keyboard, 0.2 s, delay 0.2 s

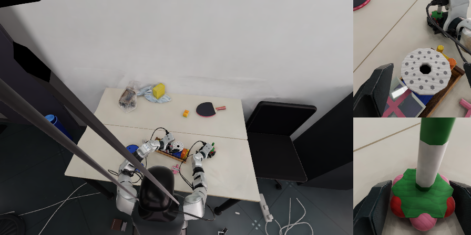R 272 1001 516, 71 36 60, 64 0 -77, 59. L 23 879 479, 80 51 32, 38 0 -93, 77. Camera 1012, 2 79 62, 100 -3 0

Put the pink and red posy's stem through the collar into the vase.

R> x6 L> x1
